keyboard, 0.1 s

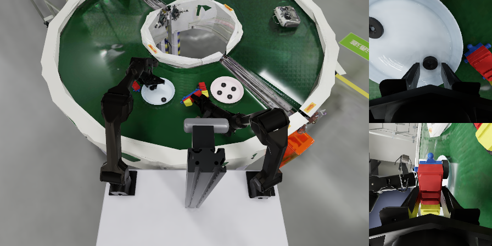R 53 830 572, -70 21 68, 28 96 0, 31. L -165 913 705, 5 96 26, -98 0 19, 37. Camera 936, 1 88 47, 100 -1 0

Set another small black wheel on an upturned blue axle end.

R> x16 L> x1
